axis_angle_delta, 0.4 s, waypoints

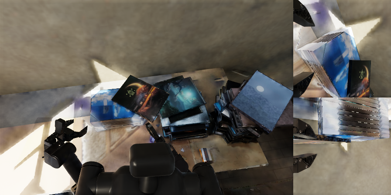R 369 -3 265, 83 55 0, 0 0 100, 38. L 371 434 295, 72 -33 -60, -41 -91 1, 103. Camera -12 12 1349, 48 0 -88, 1 -100 1

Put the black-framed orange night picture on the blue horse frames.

right position: 1.3 -7.1 -2.5; rotation: 0.05 -0.01 -1.00 7.8; gripper: 4.0
